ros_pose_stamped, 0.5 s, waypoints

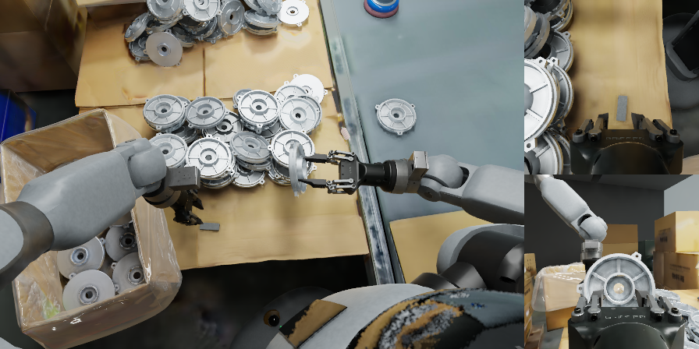R 326 -206 241, 64 77 1, 77 -64 -3, 49. L 420 26 84, -16 -20 -97, -84 55 2, 37. Camera 116 54 983, 31 -22 -92, -58 -82 0
right_pose: {position: {x: 0.3259, y: -0.2058, z: 0.2409}, orientation: {x: -0.643, y: -0.287, z: -0.639, w: 0.310}}
right_gripper: {position: 0.0488}
left_pose: {position: {x: 0.4200, y: 0.0262, z: 0.0843}, orientation: {x: 0.473, y: -0.872, z: 0.050, w: 0.116}}
left_gripper: {position: 0.0369}

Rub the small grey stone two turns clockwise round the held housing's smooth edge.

right_pose: {position: {x: 0.3272, y: -0.2068, z: 0.2431}, orientation: {x: -0.643, y: -0.287, z: -0.643, w: 0.300}}
right_gripper: {position: 0.0048}
left_pose: {position: {x: 0.4185, y: 0.0324, z: 0.0667}, orientation: {x: 0.448, y: -0.889, z: 0.039, w: 0.084}}
left_gripper: {position: 0.0363}
